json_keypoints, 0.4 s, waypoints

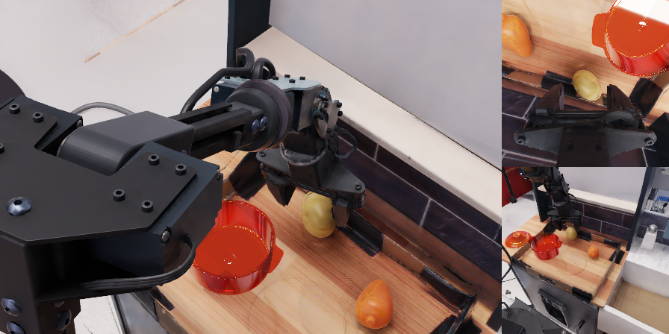R 320 108 59, 23 -2 -97, -32 94 -10, 48. Camera 12 -132 597, 43 45 -79, 73 -69 0
{"arm": {"points": [292.5, 110.2, 176.2, 330.8, 75.5, 62.6, 308.8, 139.8, 56.1]}}

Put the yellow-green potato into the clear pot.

{"arm": {"points": [299.2, 110.4, 144.9, 337.3, 75.6, 31.3, 314.8, 140.0, 24.7]}}
